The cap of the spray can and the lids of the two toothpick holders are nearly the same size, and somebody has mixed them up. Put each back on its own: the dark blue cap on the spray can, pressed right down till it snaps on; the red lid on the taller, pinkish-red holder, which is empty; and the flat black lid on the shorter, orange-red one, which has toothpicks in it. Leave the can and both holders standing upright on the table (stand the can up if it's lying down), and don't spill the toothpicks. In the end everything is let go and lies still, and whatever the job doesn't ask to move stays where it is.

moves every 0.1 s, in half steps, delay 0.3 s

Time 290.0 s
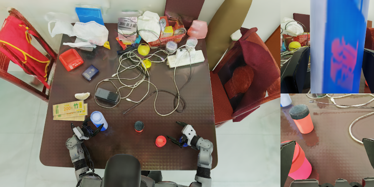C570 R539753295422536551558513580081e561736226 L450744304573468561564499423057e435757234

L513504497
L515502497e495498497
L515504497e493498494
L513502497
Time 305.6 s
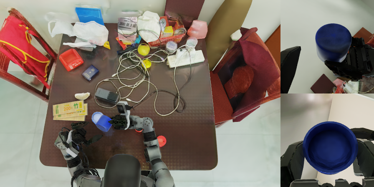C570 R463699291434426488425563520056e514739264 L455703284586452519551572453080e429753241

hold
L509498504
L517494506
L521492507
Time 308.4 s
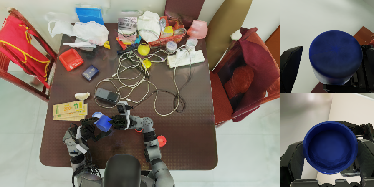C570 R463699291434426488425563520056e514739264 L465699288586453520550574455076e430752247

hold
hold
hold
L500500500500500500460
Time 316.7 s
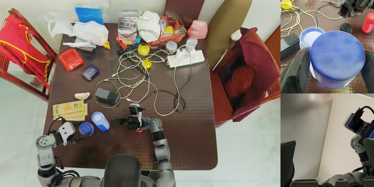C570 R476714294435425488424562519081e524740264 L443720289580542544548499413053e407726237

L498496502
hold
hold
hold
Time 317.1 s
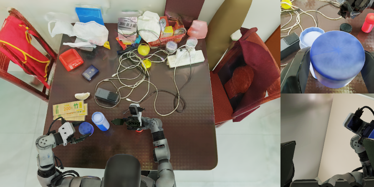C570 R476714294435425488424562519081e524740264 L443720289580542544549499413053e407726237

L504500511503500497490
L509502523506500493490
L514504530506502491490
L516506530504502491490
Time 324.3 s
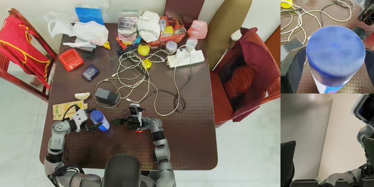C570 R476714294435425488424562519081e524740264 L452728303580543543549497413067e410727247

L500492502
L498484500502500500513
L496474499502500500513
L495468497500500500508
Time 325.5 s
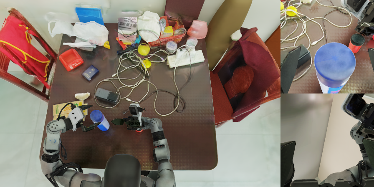C570 R476714294435425488424562519081e524740264 L451718303579541545549501413080e409721249

L497484497
L498496498494500499500
L500506498
hold
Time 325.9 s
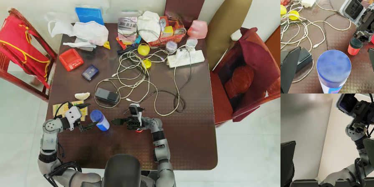C570 R476714294435425488424562519081e524740264 L450712303579541545549502413080e409717249

hold
hold
hold
hold
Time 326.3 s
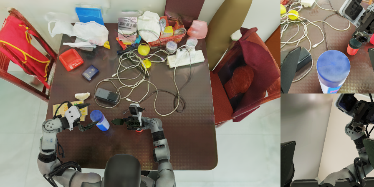C570 R476714294435425488424562519081e524740264 L450712303579542544549500413080e409716249

hold
hold
hold
hold
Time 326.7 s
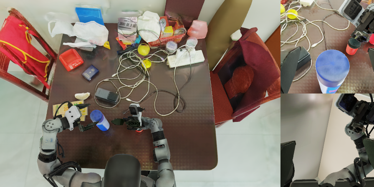C570 R476714294435425488424562519081e524740264 L450712303580542544549499413080e409716249

hold
hold
hold
hold
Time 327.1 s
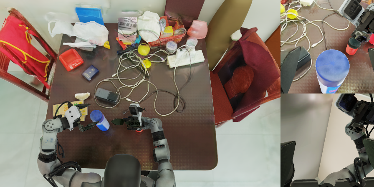C570 R476714294435425488424562519081e524740264 L450712303579542544549499413080e409716249

done
